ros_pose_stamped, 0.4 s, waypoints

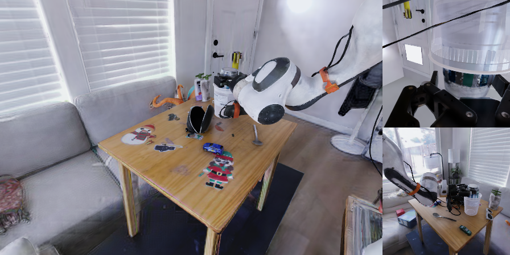R 647 -196 177, 70 -71 2, 71 70 0, 88. Camera 314 556 410, 48 -71 -51, -82 -57 1
pose: {position: {x: 0.6474, y: -0.1960, z: 0.1774}, orientation: {x: 0.270, y: 0.645, z: -0.278, w: 0.659}}
gripper: {position: 0.0880}

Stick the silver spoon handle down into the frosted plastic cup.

pose: {position: {x: 0.5990, y: -0.1396, z: 0.1769}, orientation: {x: 0.324, y: 0.684, z: -0.263, w: 0.598}}
gripper: {position: 0.0882}
